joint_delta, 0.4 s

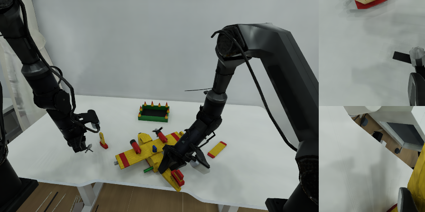R joints 25 140 -54 76 47 99, 180 -39 43, -40 58 -71, -41 58 71, 30. L joints -8 107 -23 -7 -2 52, 224 263 74, 16 -5 -99, -81 -57 -11, 7. Camera -175 -57 511, 85 9 -52, 11 -99 0

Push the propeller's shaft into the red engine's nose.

R500500500500500500470 L508532430379609477493
